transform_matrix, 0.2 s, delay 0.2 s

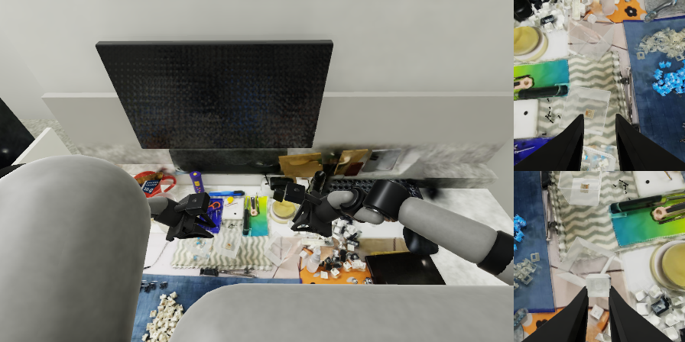R 401 -33 140, 7 59 -80, 98 -18 -5, 16. L 380 184 149, -2 -73 -68, -100 7 -6, 26. Base. Camera 63 62 715, 68 1 -74, 1 -100 0
right matrix: 0.176 0.982 0.070 0.401 0.784 -0.183 0.593 -0.033 0.595 -0.050 -0.802 0.140; gripper: 0.016
left matrix: -0.092 -0.996 -0.016 0.380 -0.681 0.074 -0.729 0.184 0.727 -0.056 -0.684 0.149; gripper: 0.026
base: 0.000 0.000 0.000

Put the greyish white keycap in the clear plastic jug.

right matrix: 0.127 0.990 0.061 0.390 0.734 -0.135 0.666 0.017 0.667 -0.040 -0.744 0.143; gripper: 0.000
left matrix: -0.055 -0.998 -0.008 0.375 -0.588 0.038 -0.808 0.193 0.807 -0.040 -0.589 0.155; gripper: 0.027
base: 0.000 0.000 -0.001
